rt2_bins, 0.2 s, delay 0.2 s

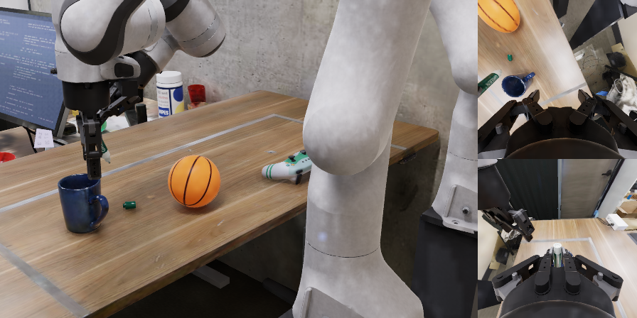R 536 312 234, 4 77 -64, 100 -6 -1, 16. L 412 407 198, 1 2 -100, -88 48 0, 85. Camera -409 920 579, 63 -68 -37, -73 -68 0

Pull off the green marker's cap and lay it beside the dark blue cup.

0 128 127 128 127 128 127 255 128 128 128 128 128 128 1
